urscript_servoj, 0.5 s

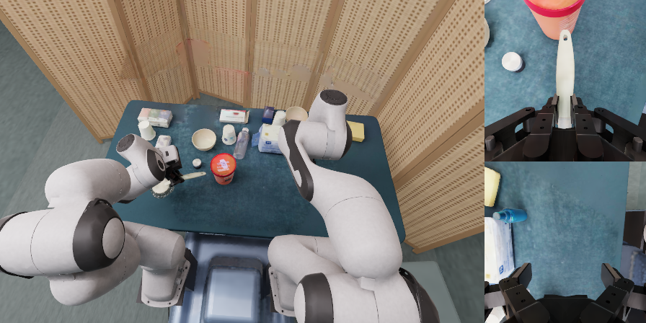R joints -1 -40 0 -153 0 114 46, 339 -251 313, 2 0 -100, -100 3 -2, 85. L joints -8 -27 14 -173 -28 150 53, 319 231 140, 12 -33 -94, -93 -36 0, 13. Camera -160 -39 1131, 50 1 -86, 6 -100 2
servoj([-0.0123, -0.6992, 0.0050, -2.6643, 0.0063, 1.9830, 0.8027]) # right
rq_move(0) # right
servoj([-0.1343, -0.4700, 0.2419, -3.0268, -0.4827, 2.6190, 0.9174]) # left
rq_move(215) # left

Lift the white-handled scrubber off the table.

servoj([-0.1191, -0.6403, 0.1182, -3.0612, -0.4420, 2.5133, 0.7422]) # left
rq_move(255) # left
